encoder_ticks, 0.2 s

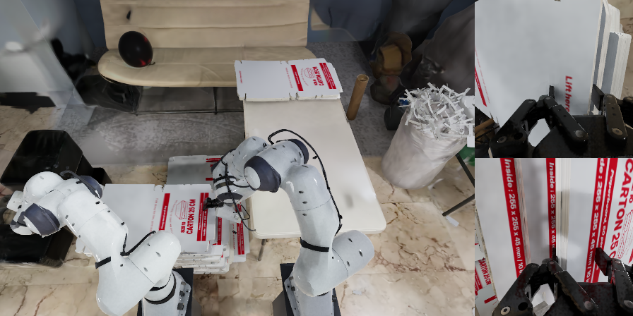R joints 26 51 15 -115 113 160 -77, 383 127 -131, 1 61 -79, 3 79 61, 58. L joints 48 70 16 -73 -34 102 77, 342 710 -134, -3 -62 -78, 2 78 -62, 56. Camera -181 16 1152, 56 -3 -82, -4 -100 1
2342,2630,2218,736,3335,3870,1167,58,2589,2844,2228,1222,1663,3205,2918,56

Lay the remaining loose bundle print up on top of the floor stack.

2349,2636,2218,749,3346,3873,1162,20,2591,2851,2224,1234,1663,3195,2919,15
